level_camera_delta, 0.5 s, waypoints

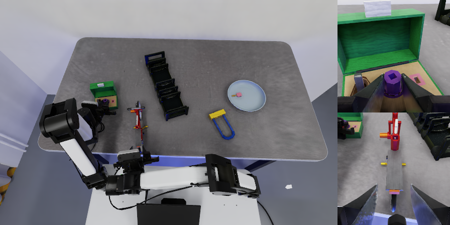R -132 729 215, -10 51 85, 99 -1 12, 38. L -335 815 487, 12 32 94, 99 -2 -12, 21. Camera 852, -1 89 46, 100 1 0

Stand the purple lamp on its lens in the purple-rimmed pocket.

R501494504502500501501 L500500500500501500479
